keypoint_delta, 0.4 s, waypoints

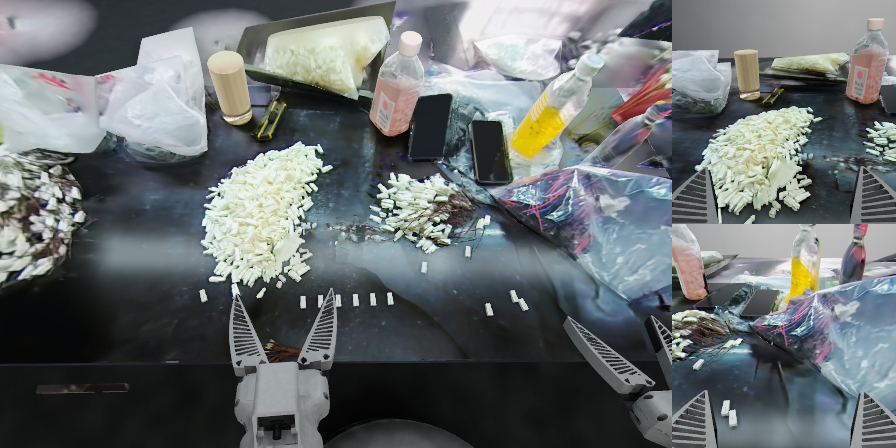R 454 530 114, -1 47 88, 100 -2 2, 119. L -46 495 136, -8 40 91, 100 2 7, 119. Base. Camera 639, 5 88 46, 100 -5 0

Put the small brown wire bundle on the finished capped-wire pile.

R511501472507499504507501495 L500500500 B520499520
